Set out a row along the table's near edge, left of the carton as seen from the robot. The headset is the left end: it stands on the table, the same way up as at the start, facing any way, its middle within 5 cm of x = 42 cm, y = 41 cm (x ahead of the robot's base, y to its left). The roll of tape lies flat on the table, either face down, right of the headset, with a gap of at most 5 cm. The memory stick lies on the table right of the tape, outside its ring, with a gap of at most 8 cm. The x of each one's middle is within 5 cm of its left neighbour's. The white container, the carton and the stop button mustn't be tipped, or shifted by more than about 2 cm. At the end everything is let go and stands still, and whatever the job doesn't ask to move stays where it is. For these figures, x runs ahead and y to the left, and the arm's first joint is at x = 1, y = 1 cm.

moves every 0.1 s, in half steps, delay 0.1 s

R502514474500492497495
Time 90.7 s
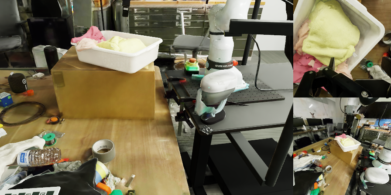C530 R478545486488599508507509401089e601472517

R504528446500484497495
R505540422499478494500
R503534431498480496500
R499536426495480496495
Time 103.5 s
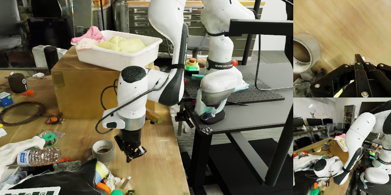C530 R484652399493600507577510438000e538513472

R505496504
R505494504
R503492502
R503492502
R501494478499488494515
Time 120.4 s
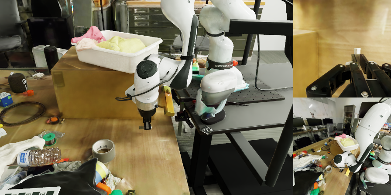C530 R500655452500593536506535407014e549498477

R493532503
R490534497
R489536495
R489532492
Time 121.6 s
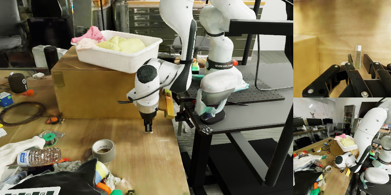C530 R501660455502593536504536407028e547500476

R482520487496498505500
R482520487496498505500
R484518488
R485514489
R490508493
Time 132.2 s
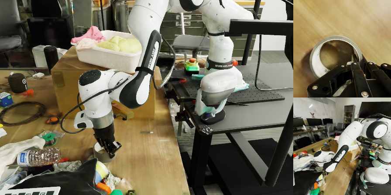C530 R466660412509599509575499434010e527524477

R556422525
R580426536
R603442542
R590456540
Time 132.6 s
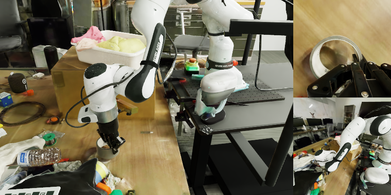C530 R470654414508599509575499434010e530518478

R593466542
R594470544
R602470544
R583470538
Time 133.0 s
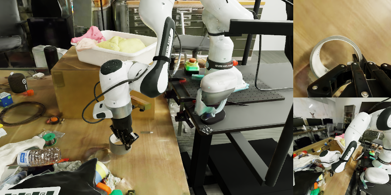C530 R482654418509599508575499434010e534510480

R586468538
R588468539
R592470540
R579470535
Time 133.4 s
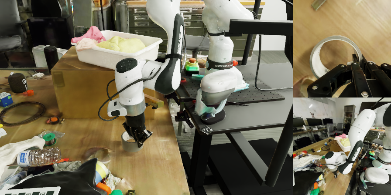C530 R494654422510599508575498434010e537505481

R564484531
R547496524
R536504521
R530506517
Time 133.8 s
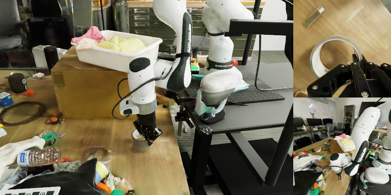C530 R503655425510599508575498434010e540501482

R521502512
R511504508
R504504505
R500508503
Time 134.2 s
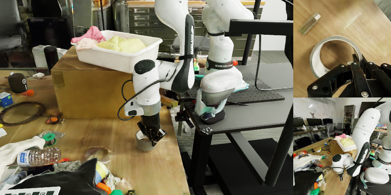C530 R506657427510599508575498434010e540501482

R499508502
R500510500
R498512499
R497506498502504501526
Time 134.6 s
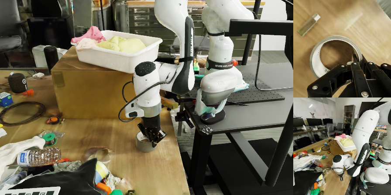C530 R506659427509599508575498434010e540502481

R497504498502504501526
R497504498502504501525
R497502498502502501515
R498498496502502501505
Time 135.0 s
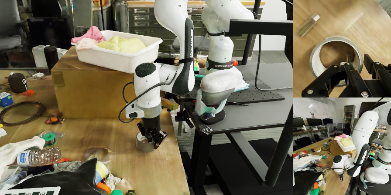C530 R507660427509599508575499434034e539503481

R498496496
R498496496
R497496498
R497496498
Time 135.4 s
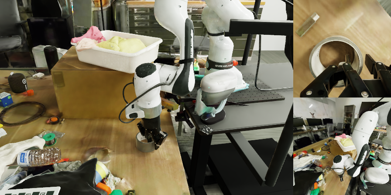C530 R507661427509599508575499434035e539503480

R497496498
R497496498
R497496498
R498496499
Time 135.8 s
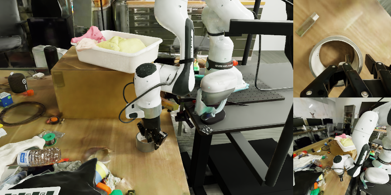C530 R506661427509599508574499433035e539503480

hold
R500498503
R502498504
R502498504
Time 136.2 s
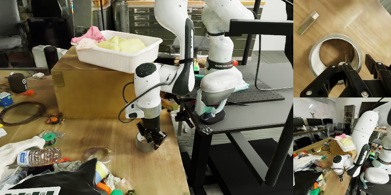C530 R506660427508599508574499433035e539503480

hold
hold
R502478504
R503456507
R505424506
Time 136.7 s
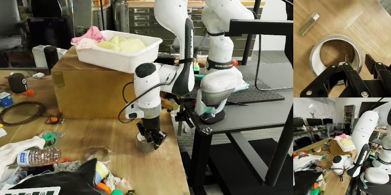C530 R506660427509599509574500433035e540502481

R507396507
R524376508500494497500
R541366512498488496500
R561384512496474495500
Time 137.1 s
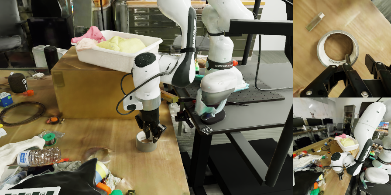C530 R505648425507599510575502434035e544496484

R572406513495460494500
R583428515495450494500
R585442515496446492500
R587448513496444492500
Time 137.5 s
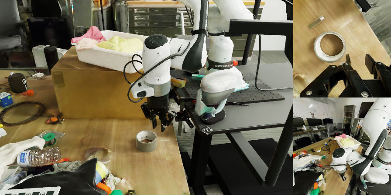C530 R513635424506599511586501449035e553488489

R585448512495442494500
R582446513495442494500
R581444514495442494500
R579444513495442494500
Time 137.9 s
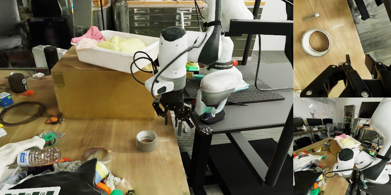C530 R524629423505599511597498474035e560483492

R577444513495442494500
R577446513496442495500
R575446515496442495500
R574448514495442496500
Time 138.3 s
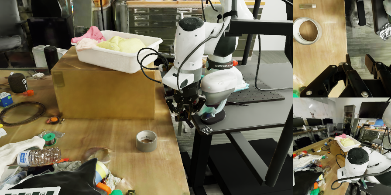C530 R535622421504599511600496503035e569478495

R574448514495442496500
R573452516495442496500
R574456517495442496500
R580462523495444496500
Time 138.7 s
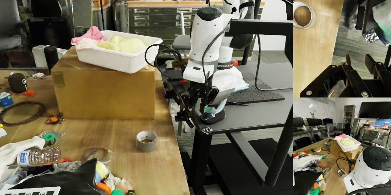C530 R546615420502599511595494530035e578475499

R580468526495448496500
R569476528496458499500
R558484529496466499500
R548490530496472499500
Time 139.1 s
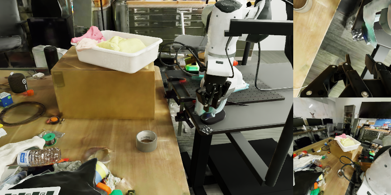C530 R557611421501599510585494552035e588473503

R541494529497476498500
R533498526497480498500
R528498523497484498500
R525498520497486498500
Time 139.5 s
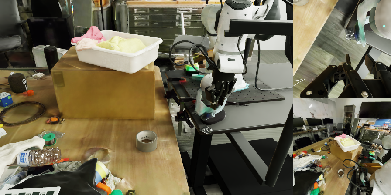C530 R562610424500599510580494560035e593473506

R523498519497486498500
R523500519495488496500
R524500518494488498500
R518500516496490499500
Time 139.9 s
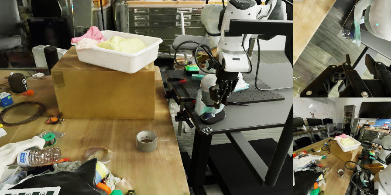C530 R566610425500599510576493564035e595473508

R511500513496492499500
R506500509496494499500
R503500510496496499500
R504500508495496496500
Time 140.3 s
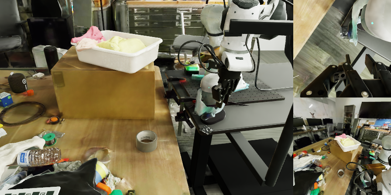C530 R567610426499599510575494566035e597473509

R504502508495496496500
R504502508495496496500
R501502508
R501502508
R501500508
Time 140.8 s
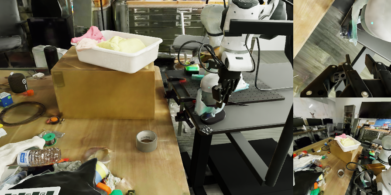C530 R567610426500599510575493566035e597473509

R501500508
R501500508
R501500508
R501502508
R500500507
R498500503
hold
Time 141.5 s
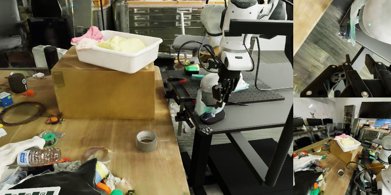C530 R568610427501600510574493567035e598473510

hold
hold
hold
R498504499
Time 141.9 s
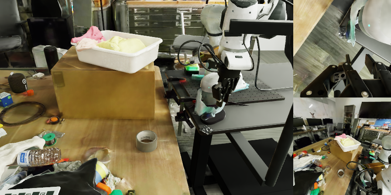C530 R568609427501600509574493567035e598473510

R497502498
R497502498
hold
hold
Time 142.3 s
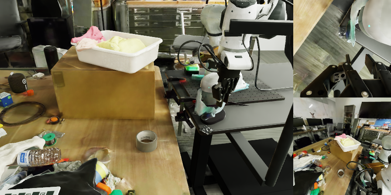C530 R568610427501600509574493567035e598473510

R494516505504500508500
R488530513511500513500
R486532512511500513500
R486536509510502510500
R486538505509502509500
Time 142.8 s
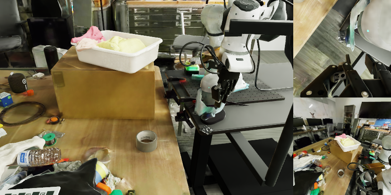C530 R567612430497599512573494568035e598473510

R487532501505502506500
R490532500505502506500
R491530499506502505500
R491530499505504506500
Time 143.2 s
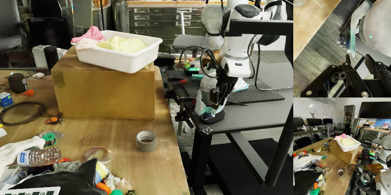C530 R565615431494599515573494568035e596473507

R492526497503504502500
R494524495
R494522495
R492520497
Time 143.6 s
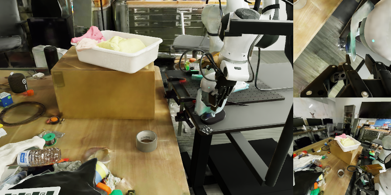C530 R565617432493598517573494568035e594473505

R491520499
R493520500
R494518498
R495516496
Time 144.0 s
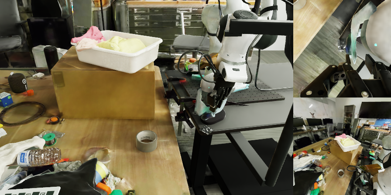C530 R564619433493598517573493568035e593473505

R496512495
R495512494
R495512494
R495512494
R495512494
R495510494
R496510495
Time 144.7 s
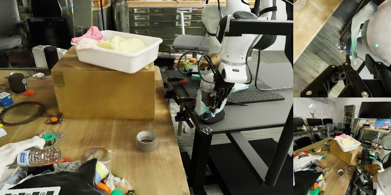C530 R564619433493598517573494568035e592473504

R499506494
R499504494
R499500494
R499500494
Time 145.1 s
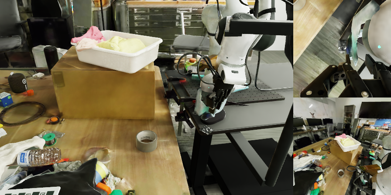C530 R564620433493598517574494567035e591473503

R497500493
R497500493
R497500493
R497500493
R499500494
R499500494
R500500493
R500498493
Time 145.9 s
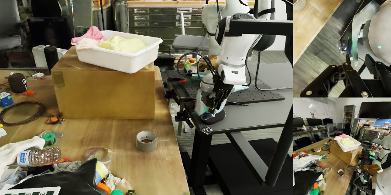C530 R563621433492598517574494567035e590473503

R500498493500500500464
R500498493500500500464
R502498494500500500468
R502498494500500500478
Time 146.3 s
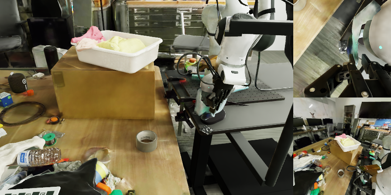C530 R563621433492598517574494567016e590473503

R502498494500500500489
R501498496500500500492
R501498496500500500492
R501498496500500500492
R501498496
R501498496
R501498496
R501498496
R501498496
R501498496
hold
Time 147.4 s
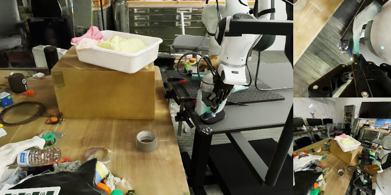C530 R563621433492598517574494567008e590473503

hold
hold
hold
hold
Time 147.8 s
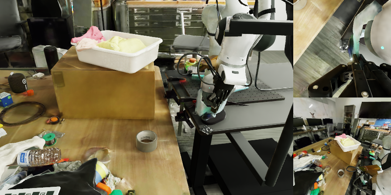C530 R563621432492598517574494567008e590473503

hold
R499486502
R497472500
R492460501
R486450505
R460452503
R436456500
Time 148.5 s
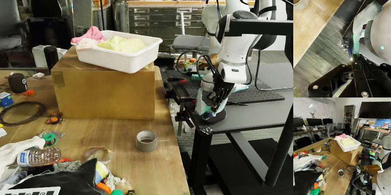C530 R562618430492598516574495567008e591473504

R415466498503504500492
R402476496504510498492
R400486495504512498492
R403494491505514496492
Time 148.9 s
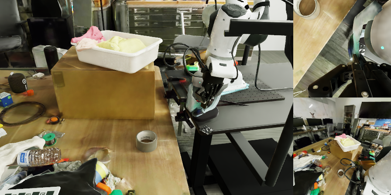C530 R550614429491598515577497563008e589473504

R405500488505516496492
R406502486505520496492
R432502488505516496492
R432500488505516496492
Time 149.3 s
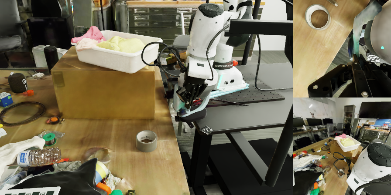C530 R536613427493598516582497557008e580475501

R428500487505518496492
R416496486504520498492
R433496491504516498492
R430500484504518498492
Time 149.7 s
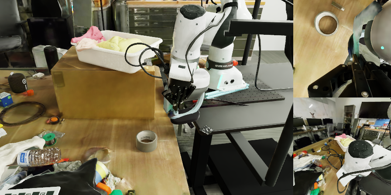C530 R525614425495599516587496549008e571477498

R429502478505518496492
R419504471507522497492
R438502477505516496492
R436508469504516498492
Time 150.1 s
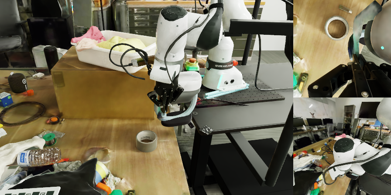C530 R514614422497599517592496540008e563480496

R438514460504516498492
R435514453506518499492
R436518442506518499492
R438524433507518497492
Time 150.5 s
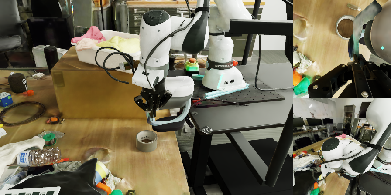C530 R504617417499599516595496532008e554486493

R446524431507516497492
R448526425507516497492
R449528421506516499492
R452526423506514499492
